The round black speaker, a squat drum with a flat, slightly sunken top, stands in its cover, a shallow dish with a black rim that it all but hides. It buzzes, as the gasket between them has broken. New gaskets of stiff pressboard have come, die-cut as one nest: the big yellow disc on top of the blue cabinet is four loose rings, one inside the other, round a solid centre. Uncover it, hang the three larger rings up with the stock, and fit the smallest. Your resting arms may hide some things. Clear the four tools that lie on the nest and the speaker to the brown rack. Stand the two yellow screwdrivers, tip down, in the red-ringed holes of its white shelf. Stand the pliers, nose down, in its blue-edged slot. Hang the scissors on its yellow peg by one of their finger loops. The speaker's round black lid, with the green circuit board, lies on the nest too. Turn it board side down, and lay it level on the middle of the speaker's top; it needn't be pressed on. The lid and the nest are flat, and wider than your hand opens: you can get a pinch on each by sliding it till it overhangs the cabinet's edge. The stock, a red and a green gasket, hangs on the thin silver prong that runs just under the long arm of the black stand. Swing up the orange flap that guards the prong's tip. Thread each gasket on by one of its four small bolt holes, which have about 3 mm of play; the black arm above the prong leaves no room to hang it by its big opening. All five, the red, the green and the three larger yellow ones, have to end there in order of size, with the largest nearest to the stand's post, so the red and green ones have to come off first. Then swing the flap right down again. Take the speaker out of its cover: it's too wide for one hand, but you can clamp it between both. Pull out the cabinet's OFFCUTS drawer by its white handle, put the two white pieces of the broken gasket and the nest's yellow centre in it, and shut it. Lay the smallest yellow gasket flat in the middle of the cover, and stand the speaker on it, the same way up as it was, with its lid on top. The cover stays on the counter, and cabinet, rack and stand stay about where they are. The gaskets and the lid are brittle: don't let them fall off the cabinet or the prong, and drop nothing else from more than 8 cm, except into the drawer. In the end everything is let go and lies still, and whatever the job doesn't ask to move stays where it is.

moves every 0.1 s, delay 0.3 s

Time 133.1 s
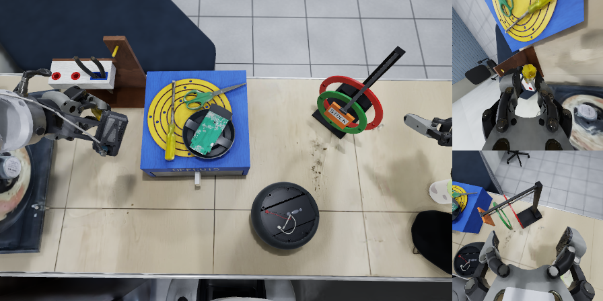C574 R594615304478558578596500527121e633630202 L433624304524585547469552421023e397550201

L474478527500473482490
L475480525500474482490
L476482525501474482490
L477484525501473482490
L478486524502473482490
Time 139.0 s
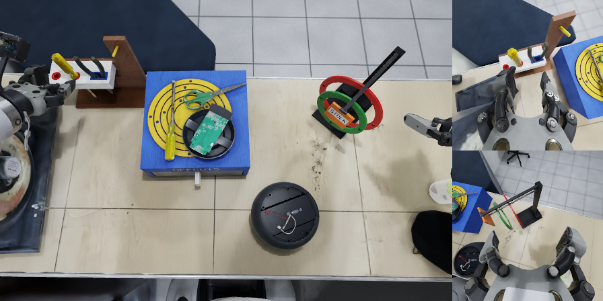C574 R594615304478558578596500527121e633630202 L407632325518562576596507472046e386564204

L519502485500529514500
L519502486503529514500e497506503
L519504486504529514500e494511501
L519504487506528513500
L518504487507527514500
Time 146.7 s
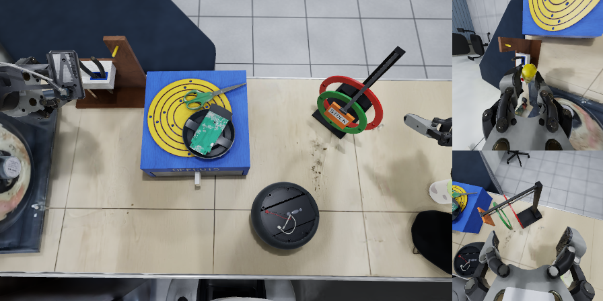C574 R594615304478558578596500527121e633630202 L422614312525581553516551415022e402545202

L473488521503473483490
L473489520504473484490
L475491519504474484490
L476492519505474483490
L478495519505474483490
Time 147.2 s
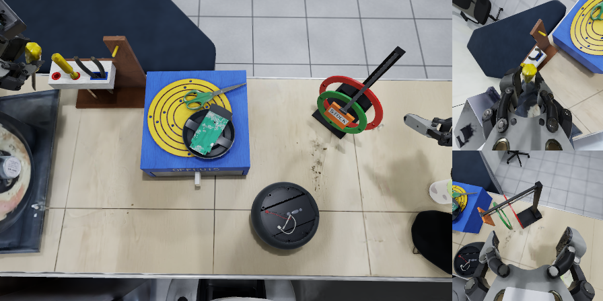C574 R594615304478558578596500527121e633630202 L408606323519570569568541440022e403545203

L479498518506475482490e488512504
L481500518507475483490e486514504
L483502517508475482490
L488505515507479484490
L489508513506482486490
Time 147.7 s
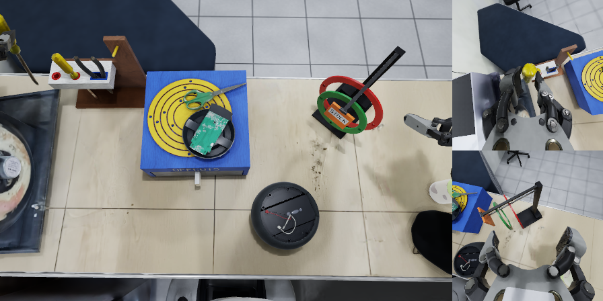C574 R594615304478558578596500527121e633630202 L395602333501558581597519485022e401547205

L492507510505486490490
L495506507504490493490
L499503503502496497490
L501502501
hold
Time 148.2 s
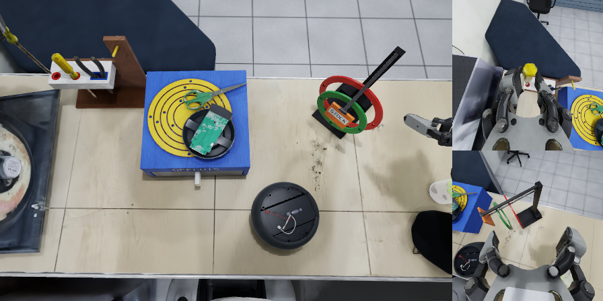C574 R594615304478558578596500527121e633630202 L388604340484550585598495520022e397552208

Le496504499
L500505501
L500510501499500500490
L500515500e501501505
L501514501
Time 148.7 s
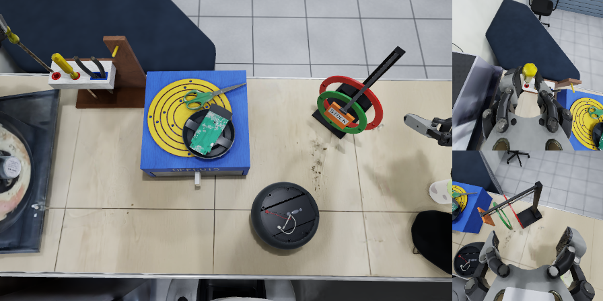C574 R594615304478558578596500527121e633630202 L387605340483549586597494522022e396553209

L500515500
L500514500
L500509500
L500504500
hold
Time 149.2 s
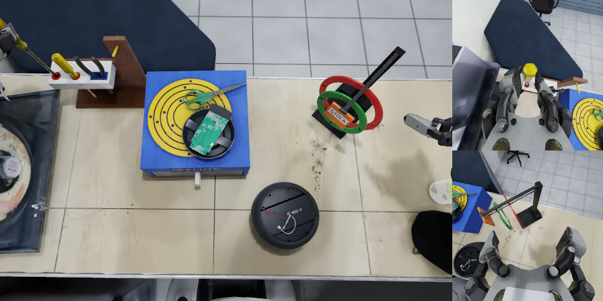C574 R594615304478558578596500527121e633630202 L388611341483550585597494522022e396554211

hold
L500511500
L500521500
L500535499
L500540500
L500544499
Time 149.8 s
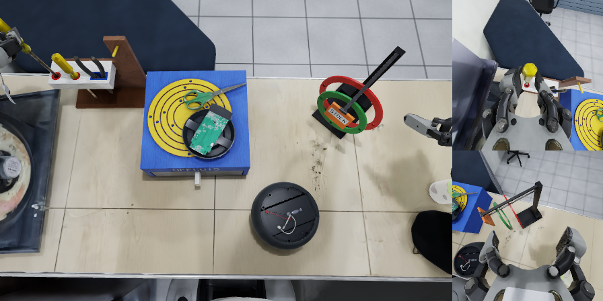C574 R594615304478558578596500527121e633630202 L387615341483549585597494522022e395556212

L500543499e490522510
L500535499e490520508
L501527499
L501513500500500499514
L500504500500500500514
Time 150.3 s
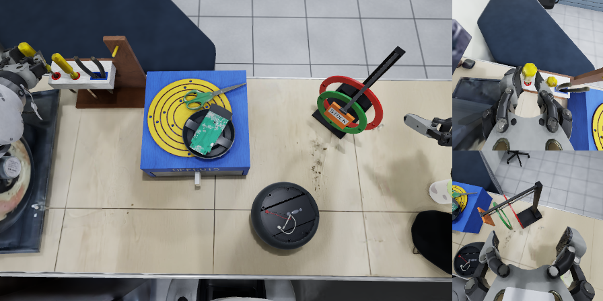C574 R594615304478558578596500527121e633630202 L387634341483550585597495522022e392563217

L499499501500500500512
hold
hold
hold
hold
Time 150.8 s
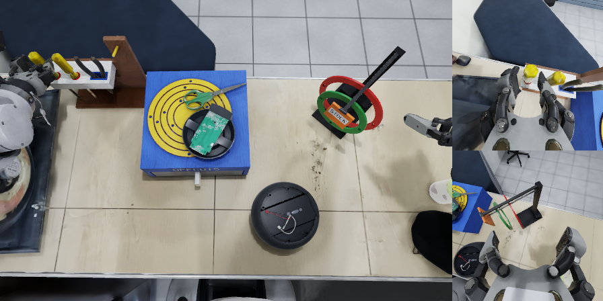C574 R594615304478558578596500527121e633630202 L387639340483550585597494523034e391566218

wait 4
L502494490
L504489480
L510483473500504501507
L515481471498509503507
L522483480496517507500
L527486489495524510500e503489486
L529489492496528512500e504491492
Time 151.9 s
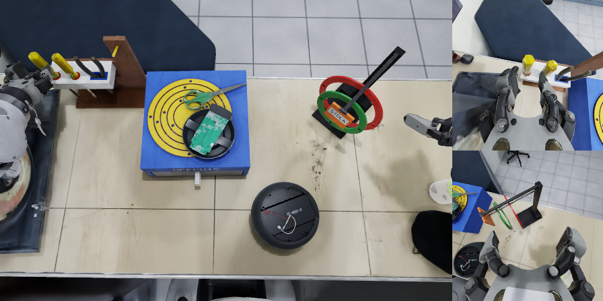C574 R594615304478558578596500527121e633630202 L391634332486551585598496518039e390563211

L528490494497529513500
L527492494498529513500
L527492495500530512500
L527495496502530511500e498505506
L526496497504530511500e496508508
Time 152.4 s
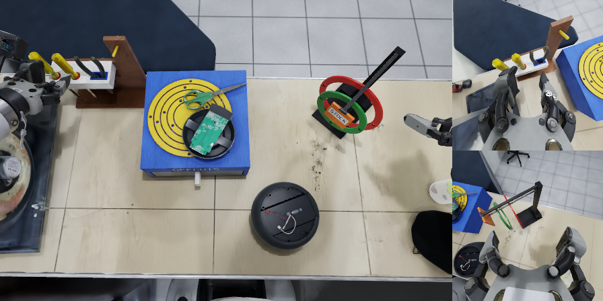C574 R594615304478558578596500527121e633630202 L407629327517558580594515470041e391557205

L526497497506530510500
L525499497506530510500
L525501497507530510500
L524501498509530510500e498514517
L524503498510529509500e499514518
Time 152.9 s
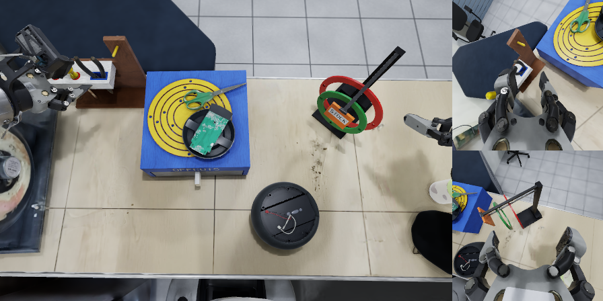C574 R594615304478558578596500527121e633630202 L422626324546561565558535426041e392559209

L523503498510529509500
L522505498511529510500
L522504499512529510500
L521507498512529511500
L521507499512529511500
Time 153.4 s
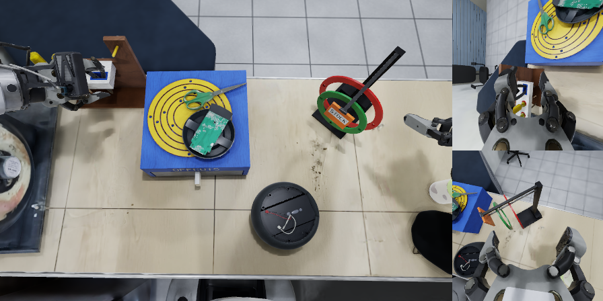C574 R594615304478558578596500527121e633630202 L435627322565562544504555417041e393563219

L521508499512528512500e515505522
L520509499513528512500e515505520
L522507499513528511500
L521508500513528512500
L521508501513528513500
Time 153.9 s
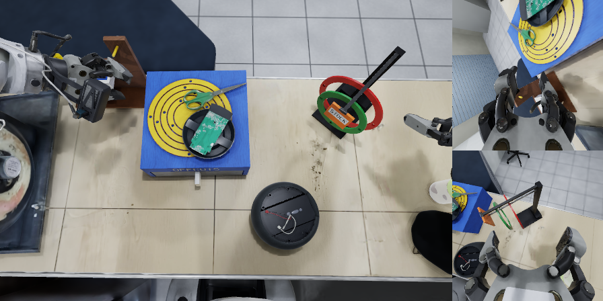C574 R594615304478558578596500527121e633630202 L445630321569569523452567443041e401564231

L520509501513527514500
L522509501513527514500
L522509502513528513500
L523509503512528514500e524501513
L524509504512527514500
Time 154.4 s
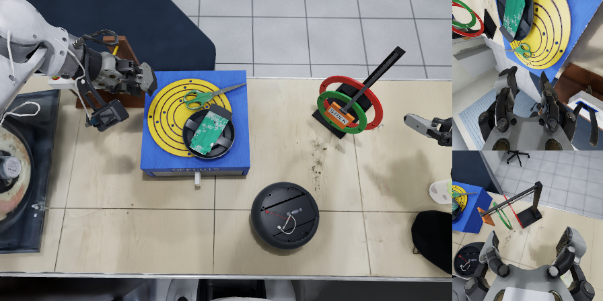C574 R594615304478558578596500527121e633630202 L455634321559581508420559493041e412564240

L528508505513528513500
L527509505513528514500
L528509507513528514500
L529509508512528513500
L528509508511526511500
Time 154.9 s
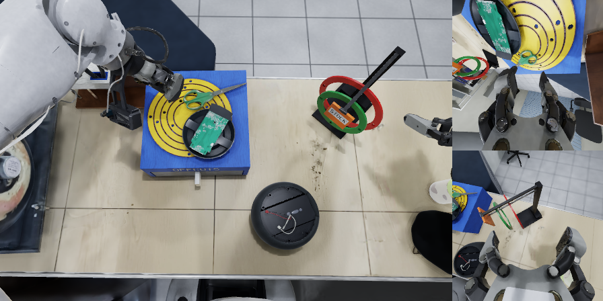C574 R594615304478558578596500527121e633630202 L467639323539592503418533547041e426563246

L526508508510523510500
L519506507507517508500
L514505505505512506500
L506503503502506503500
hold
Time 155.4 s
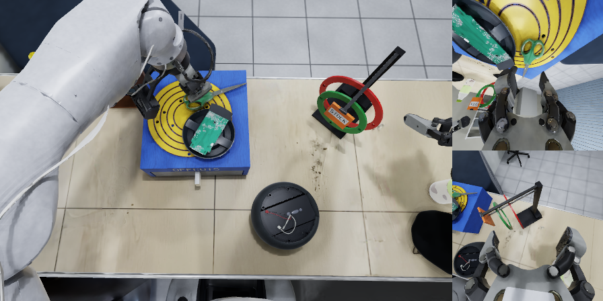C574 R594615304478558578596500527121e633630202 L480643328521597509445505583041e440563249

hold
hold
hold
L502510500
L504521501
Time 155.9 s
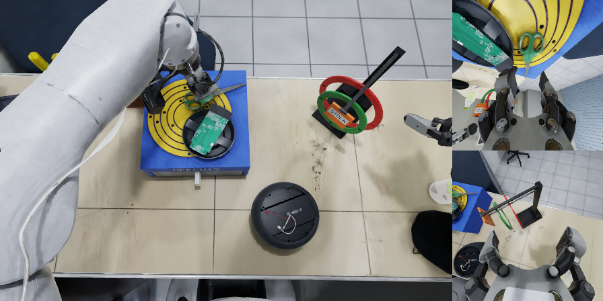C574 R594615304478558578596500527121e633630202 L483644329518598510452500588041e444564250

L504527501
L503526501
L503522502
L502519502
L501513501
L500509501
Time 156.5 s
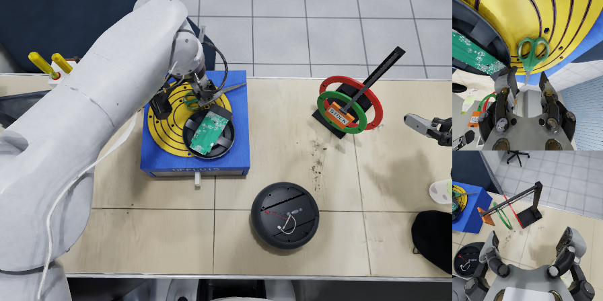C574 R594615304478558578596500527121e633630202 L485654330519598510452500588041e446568252

L500504501501499500495
L500502501501499500495
L499500500500500500490
L498499500500500500490
L499499500500500500490
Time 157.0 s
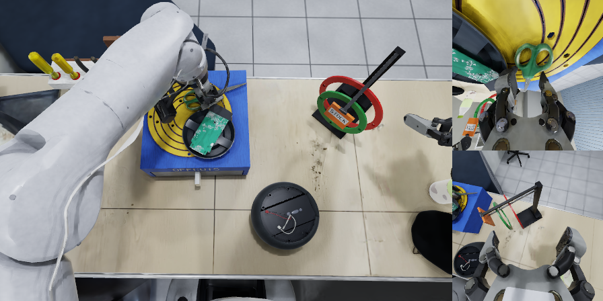C574 R594615304478558578596500527121e633630202 L486659330519598510451500587039e447571254

L499500500500500500490
L499500500500500500490
L499500500500500500495
L499500500500500501495
L497493499500500501495
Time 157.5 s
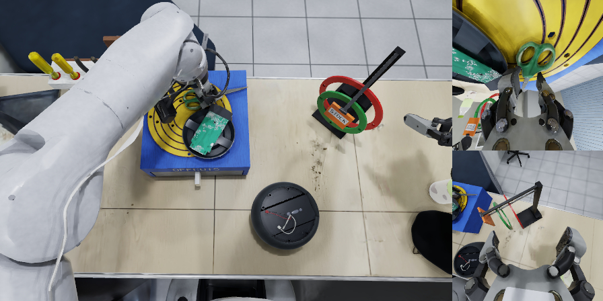C574 R594615304478558578596500527121e633630202 L486659330519598510452500587028e447571254

L496485499500500500505
L496476499
L495472499
L496476499
L497481499
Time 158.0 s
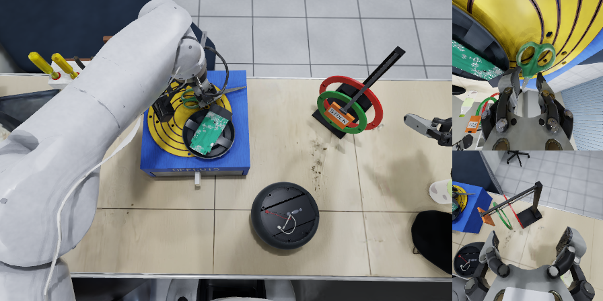C574 R594615304478558578596500527121e633630202 L485655329518598510452500588028e446569253

L498490499e493498499
L499496500e494501500
hold
hold
hold
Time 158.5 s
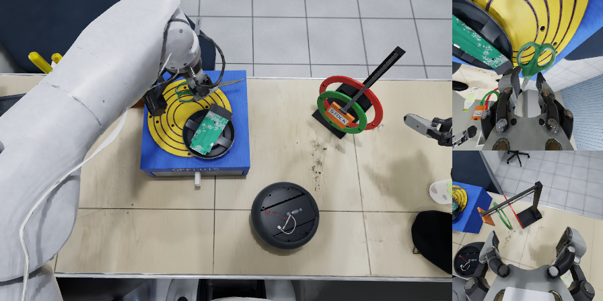C574 R594615304478558578596500527121e633630202 L483647329518598510452500588028e443565251

hold
L496498497497495499500
L492496494494490497500
L486493491490483494500
L482491489487478493500
L480490488485475492500
L480489487483474491500
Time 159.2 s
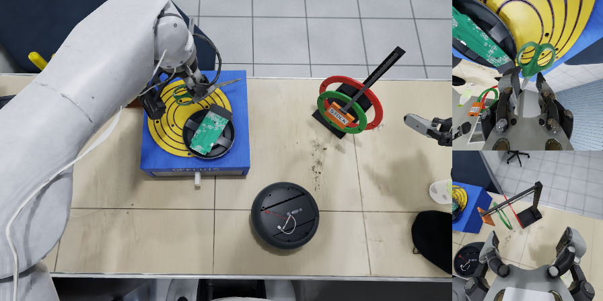C574 R594615304478558578596500527121e633630202 L481646327521598506443507582028e441566251

L479489488483473490500
L480490490485472489500
L481490491485473489500
L482489491484473489500
L483489493484473489500
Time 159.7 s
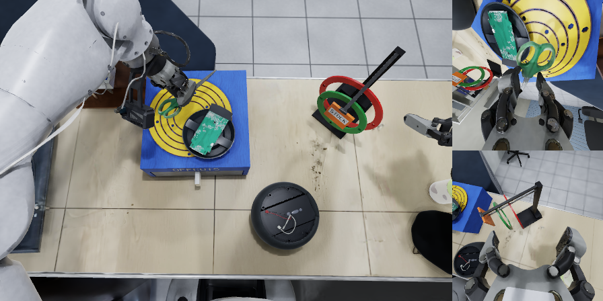C574 R594615304478558578596500527121e633630202 L472641320537593491417537541028e430567250

L483490493484473489500
L485490495484473489500
L487490497484473489500
L488491498484473489500
L489491498484474489500
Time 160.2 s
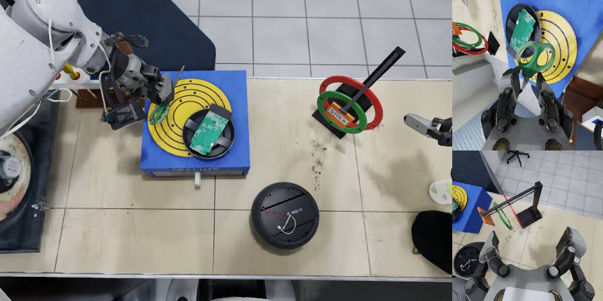C574 R594615304478558578596500527121e633630202 L464635316560580490420558483028e417569245

L490492499483474490500
L491492500483474490500
L492493501483474490500e475506481
L493493501482474491500e476506481
L495493501482474491500
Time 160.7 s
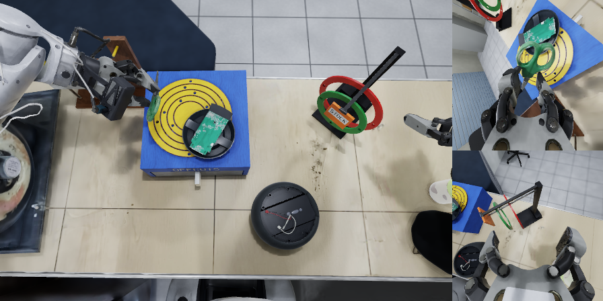C574 R594615304478558578596500527121e633630202 L459631315576565502453557432028e405570238

L496494501482474492500
L494497502483473494500
L494498503483473495500e497481482
L493500504485472496500e501477482
L491503505487471497500
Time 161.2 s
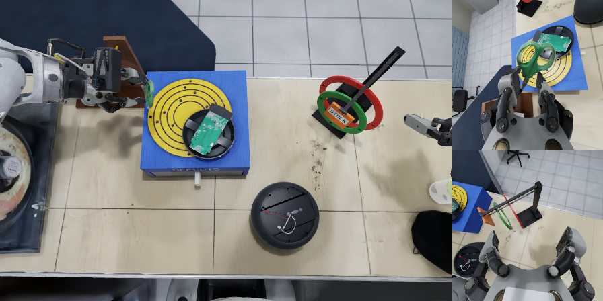C574 R594615304478558578596500527121e633630202 L455629317579557522503533405028e395571228

L491505505490470496500
L490507507492469497500
L490508508496468495500
L490508509500468494500e486508484
L490510508503469493500e484516489
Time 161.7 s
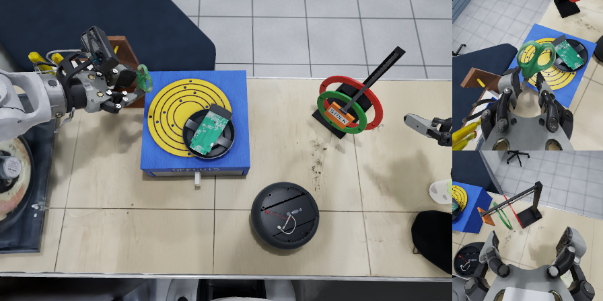C574 R594615304478558578596500527121e633630202 L450630322565558550556509417028e394563220

L492509510506470491500
L493511511508472490500
L492513512510473489500
L492514513512473488500e497532525
L492516513512474487500e501540531
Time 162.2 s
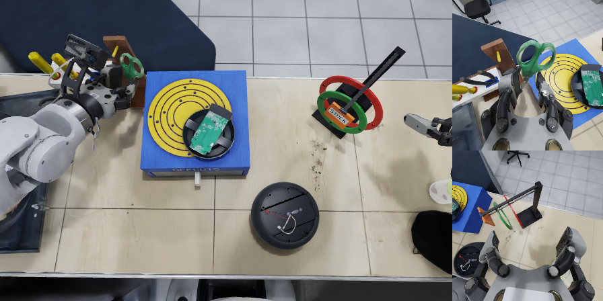C574 R594615304478558578596500527121e633630202 L443634329531547583593502464027e390567216

L493517511511477487505
L494516511511480489500
L497513509508485493505
L498511506505489495505
L500505504503495497500
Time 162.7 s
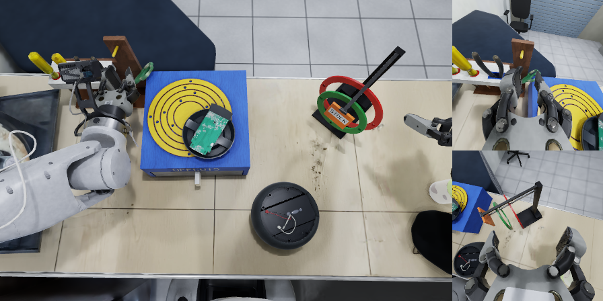C574 R594615304478558578596500527121e633630202 L436638336495522597598483509021e390581227

L501503501500499499505
hold
L500500501500500500505
hold
L500500500500500500505
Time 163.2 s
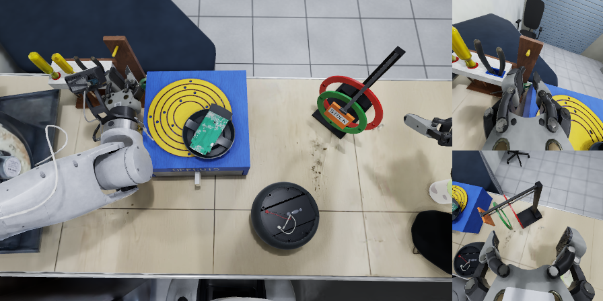C574 R594615304478558578596500527121e633630202 L435641338483516597595476520014e393589234

hold
L501500500500500500505
hold
L500500500500500500505
hold
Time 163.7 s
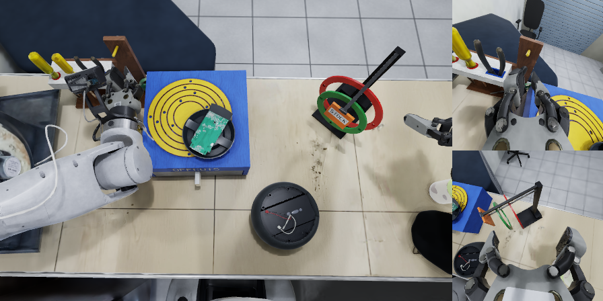C574 R594615304478558578596500527121e633630202 L435641338483516597595476520007e393589234

L500500500500500501505
hold
L500500500500500500505
hold
hold
